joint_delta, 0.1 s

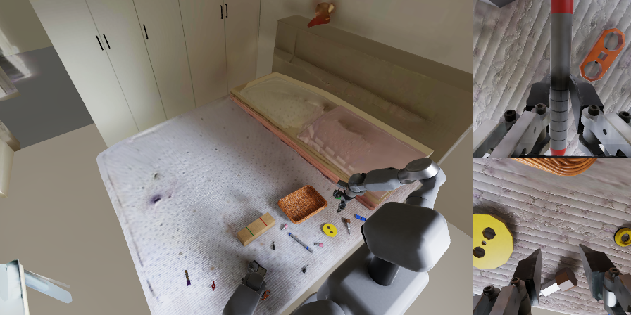R joints 61 19 -142 89 86 -34 -12, 352 -517 103, 5 2 -100, 36 -93 0, 39. L joints -8 -30 88 -112 -55 41 0, 295 210 47, 8 -17 -98, -90 -43 0, 17. Camera 41 520 1495, 56 -40 -73, -58 -81 0

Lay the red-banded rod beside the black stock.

R527485454472449519457501 L476440528497387506396483
